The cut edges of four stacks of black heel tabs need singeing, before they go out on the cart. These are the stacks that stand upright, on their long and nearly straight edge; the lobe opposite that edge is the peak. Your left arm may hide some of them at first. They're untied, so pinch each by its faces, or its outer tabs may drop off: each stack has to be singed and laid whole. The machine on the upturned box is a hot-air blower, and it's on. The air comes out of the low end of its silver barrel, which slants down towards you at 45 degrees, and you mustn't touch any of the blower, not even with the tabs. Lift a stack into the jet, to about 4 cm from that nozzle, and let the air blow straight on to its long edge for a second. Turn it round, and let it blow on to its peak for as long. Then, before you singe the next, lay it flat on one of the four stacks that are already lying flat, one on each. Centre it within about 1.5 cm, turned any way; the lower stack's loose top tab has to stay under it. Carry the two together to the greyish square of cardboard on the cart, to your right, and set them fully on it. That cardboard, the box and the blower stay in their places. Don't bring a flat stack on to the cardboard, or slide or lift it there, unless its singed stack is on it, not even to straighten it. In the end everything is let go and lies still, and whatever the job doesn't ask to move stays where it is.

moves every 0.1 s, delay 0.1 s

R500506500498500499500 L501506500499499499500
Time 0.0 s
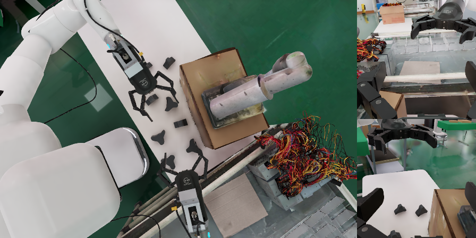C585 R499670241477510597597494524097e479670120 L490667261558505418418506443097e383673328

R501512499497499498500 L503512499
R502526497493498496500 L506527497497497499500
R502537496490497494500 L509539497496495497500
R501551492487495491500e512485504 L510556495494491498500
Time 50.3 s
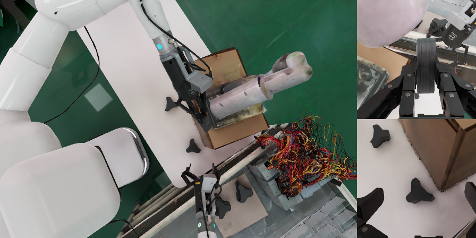C585 R520744222499569573599512490096e484650116 L519680259542556429439460432019e425625325

R464546545501500506500 L492496504499480530490
R468547547501501504500 L494498504501486519490
R470546549502501501500 L497500502501492511490
R471545551503502499500 L498502501501497505490
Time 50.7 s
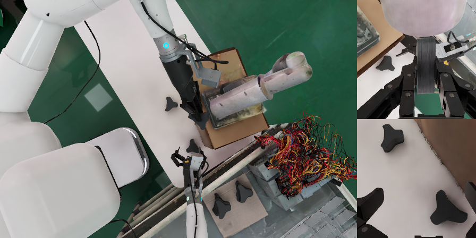C585 R509763240497567574598517488096e487663126 L517679261537568437471444422019e428613320

R470544553504503498500
R468539554506503495500
R466536553507503493500
R468526544507504493500
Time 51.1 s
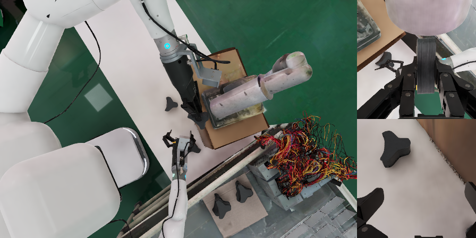C585 R499780261506562578598510485096e481681136 L517679261537569438472444422019e429612319

R471516536507504493500
R480508523505503495500
R485504514503502498500
R495500506
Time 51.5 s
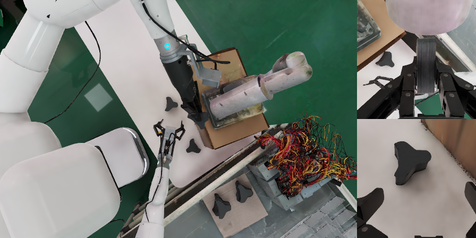C585 R490784271513556582598503482096e470694141 L517679261537569438472444422019e429612319

R498500502
hold
hold
L499506500497500500490
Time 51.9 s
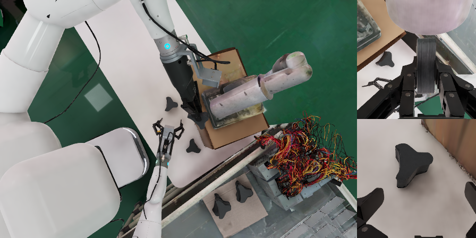C585 R490784272514555582598503481096e468696142 L517679261537569438472444422019e429614320

L497512500495500500490
L495527503489498500490
L493536503484497499490
L487553509479493500490
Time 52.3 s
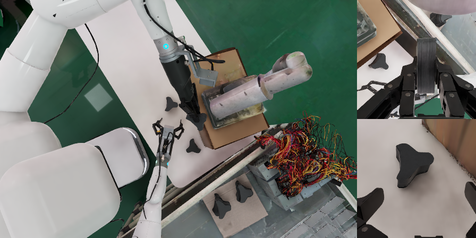C585 R490784272514555582598503481096e468696142 L514689261537560429471435430019e424626324

L485559509477491499490
L483566514478486499490
L484565516480482499490
L484565520482479501490
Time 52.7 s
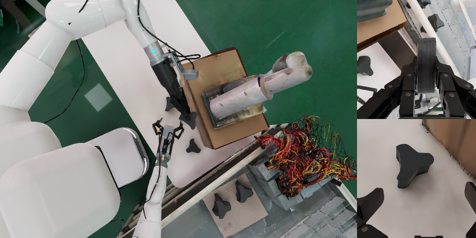C585 R490784272514555582598503481096e468696142 L508715265552535422478417448019e410655329

L484564521484477502490
L485564525486474504490
L485565526487472506490
L484565527488471508490
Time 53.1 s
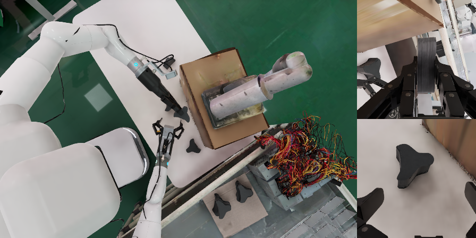C585 R490784272514555582598503481096e468696141 L501741273576522439496408461019e389678324

L483565527488470509490
L481562526488469510490
L479562526488469511490
L480553523489473510490
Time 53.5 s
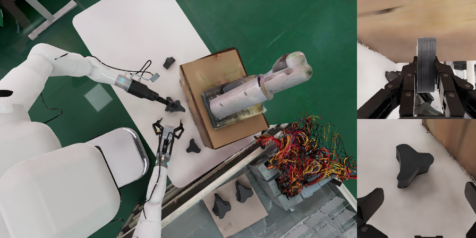C585 R490784272514555582598503481096e468696141 L494767285592527472522404480019e372692311

L482543519490476509490
L488527513493484506490
L491519507495490504490
L497507506498495502490
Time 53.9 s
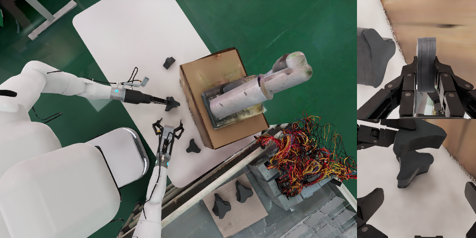C585 R490784272514555582598503481096e468696141 L489780290594533492533406496019e363698301

L498503500
L499500502
L498502503
L498502503
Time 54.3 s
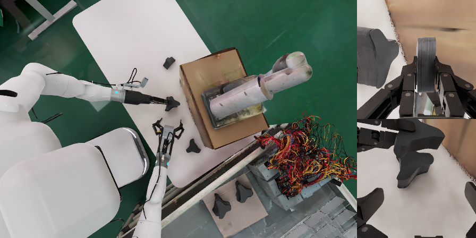C585 R490784272514555582598503481096e468696141 L489780290594534493534406497019e362698300

L498502503
L498501502
hold
hold
hold
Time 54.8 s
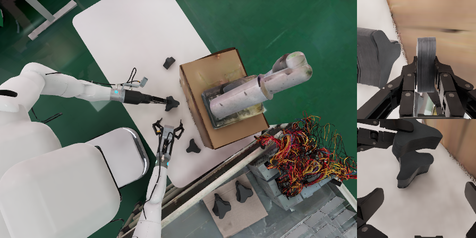C585 R490784272514555582598503481096e468696141 L488780290594534493534406497019e362699299

hold
L499504500
L499509499
L500515496
L501517495
L501514496
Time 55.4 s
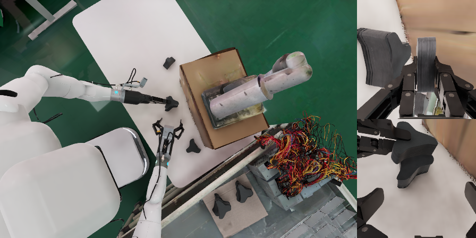C585 R490784272514555582598503481096e468696141 L487787291593535494535406498019e365701297

L503508495
L503503496500501499514
L501501496500501500513
L500500497500501500511
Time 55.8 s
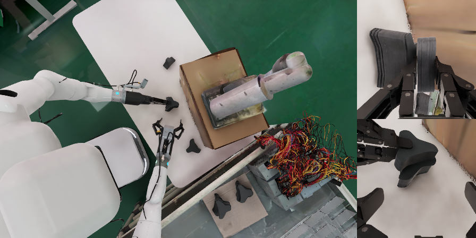C585 R490784272514555582598503481096e468696141 L487789290594534493534406497029e369703294

hold
hold
L501499498
hold
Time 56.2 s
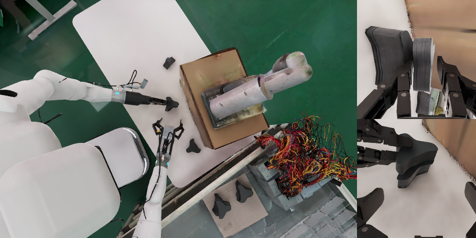C585 R490784272514555582598503481096e468696141 L487789290594534493534406497031e368702295

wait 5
R499500501 L500500500500500504500
R498500503500499499500 L500501500501500508500
R494501506499498498492 L495503505501499511500
R492502510498497498492 L492505505501499512500
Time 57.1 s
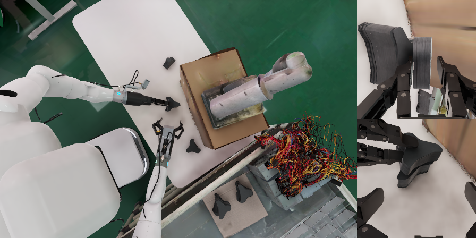C585 R489785272514556582598501482095e469695142 L488788289591542493542409496031e364699299

R494500510499497499494 L489504503500499511500
R497498508 L487504503500499510500
R498500503 L481502503500500506500
R499500502 L478499503
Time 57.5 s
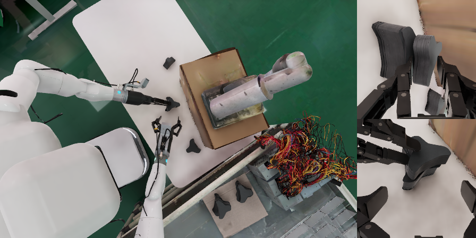C585 R487785274512556582599500485089e472694145 L484788290585552494552415496031e357695302

R500499502 L479500504500500498500
R500499502e504498503 L484499503500499495500
L478498503501500493500
L472495500500501491500
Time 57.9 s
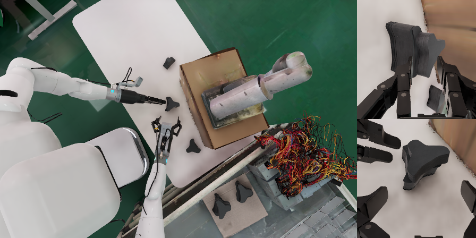C585 R487785274512556582599500485089e473694145 L476787292588547495546412496031e353693301

L469493512510502490500
L470491523519501490500
L483496533527496494500
L496501538533492498500
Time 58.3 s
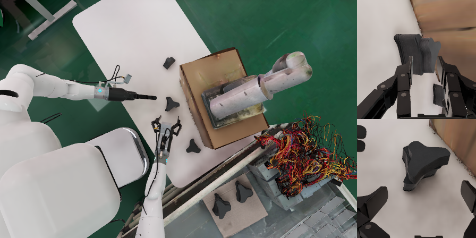C585 R487785275512556582599500485089e473694146 L466785301593536505535411471031e352697293

L504504538531490503510
L505507537529489507510
L506507536525489510512
L506508533523489512508
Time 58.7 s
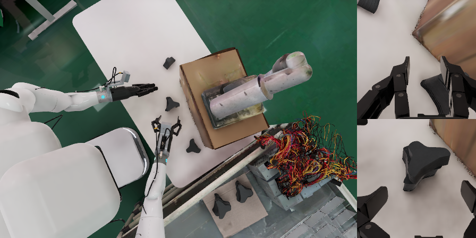C585 R487785275512556582599500485089e473694146 L469786317588534533548437439042e352703277

L506508533521490514511
L506509531520491515507
L506507531517492517511
L507506528515493519508
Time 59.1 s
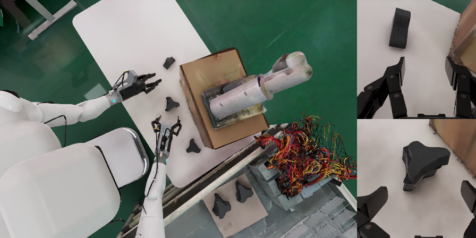C585 R487785275512556582599500485089e473694146 L471789330574539555566473430054e358707263

L506504525511494517508
L505506523509494517500e522506511
L504506517506496514500e519505511
L502507511502497510500e514503509
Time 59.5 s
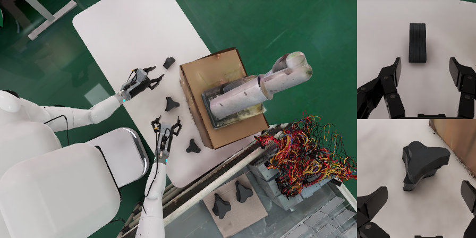C585 R487785275512556582599500485089e473694146 L473789338562544564572499431062e365710261

L499503506499498503500
L499500503
hold
hold
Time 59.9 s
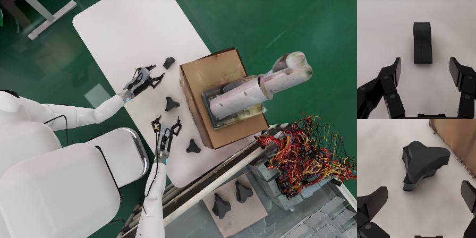C585 R487785275512556582599500485089e473694146 L473790340560547565574500432062e367710263

hold
R500501502500501500504 L500501501
R500501503 L501501501
R500504506499502500507 L503503503
R502508508498503500505 L504505505e506500520
R502510513497503500500 L509507510501499500500e514501523
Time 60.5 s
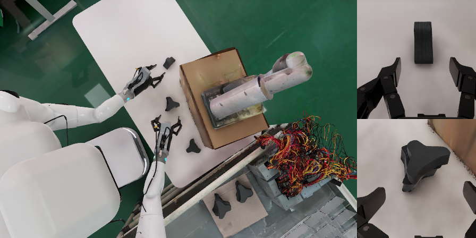C585 R488787277515558580598500482095e475693151 L474792340560547564573499432062e370711265

R502512516496502501500 L510508517
R503516524 L516508519
R505520530499500500500 L518509521
R500519526 L517507518
